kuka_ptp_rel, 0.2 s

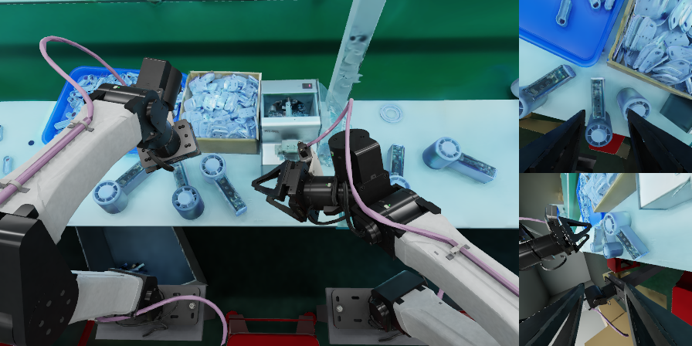R joints 28 60 28 -8 -41 66, 193 1 158, 19 86 -48, -18 -45 -87, 51. L joints -10 85 60 -53 -3 -31, 287 187 110, 19 2 -98, 35 -93 5, 56. Camera -5 -1 704, 39 2 -92, 2 -100 -2

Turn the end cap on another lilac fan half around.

R: PTP_REL {A1 4.72, A2 4.13, A3 -4.24, A4 22.67, A5 3.95, A6 4.27}
R: GRIP(49.7)
L: PTP_REL {A1 -0.05, A2 0.11, A3 0.11, A4 0.00, A5 -0.08, A6 0.00}
L: GRIP(56.0)
